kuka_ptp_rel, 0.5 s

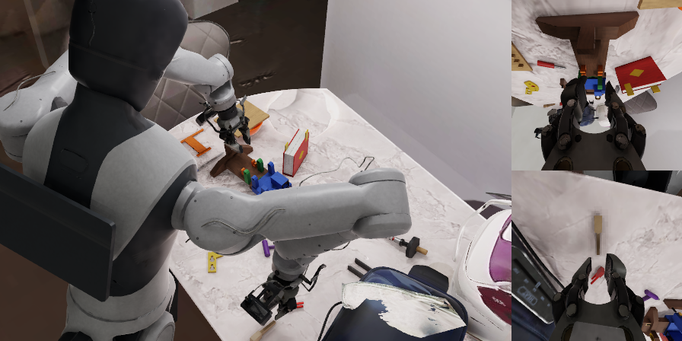R joints 43 -32 -92 -132 -120 -36 -9, 116 -297 50, -25 8 -96, 27 96 1, 25. L joints -14 -84 47 -55 -155 43 4, 523 33 115, 4 -35 -94, 96 -25 13, 30. Camera -613 -669 1398, 60 35 -72, 50 -87 0

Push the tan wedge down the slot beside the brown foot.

R: PTP_REL {A1 -3.62, A2 -0.39, A3 2.05, A4 0.67, A5 0.18, A6 -0.29, A7 1.73}
R: GRIP(24.7)
L: GRIP(30.2)
